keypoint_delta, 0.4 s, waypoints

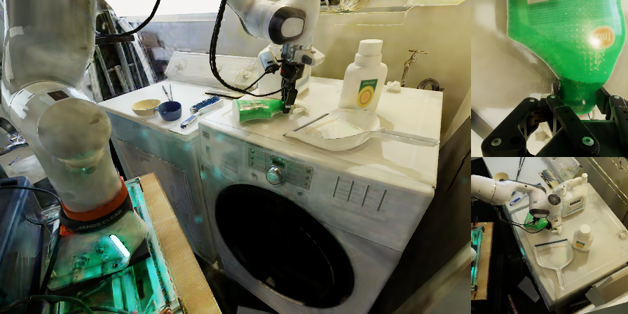R 158 334 785, -11 99 10, -1 -10 100, 45. Camera 441, -4 57 82, 100 7 0

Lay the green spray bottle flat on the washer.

R496502497492495534491503461
